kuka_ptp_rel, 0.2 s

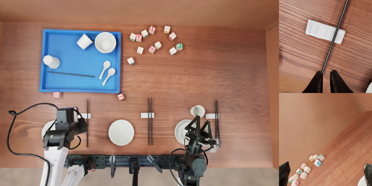R joints -4 0 1 1 15 39, 234 -309 201, 94 -33 1, -25 -73 -63, 91. L joints 4 72 47 -60 -2 -14, 204 267 99, 10 2 -100, 31 -95 1, 10. Camera 296 -4 940, 8 -3 -100, 2 -100 3

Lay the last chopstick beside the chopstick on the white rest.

L: PTP_REL {A1 0.49, A2 4.22, A3 3.88, A4 0.31, A5 -0.55, A6 -4.12}
L: GRIP(9.5)
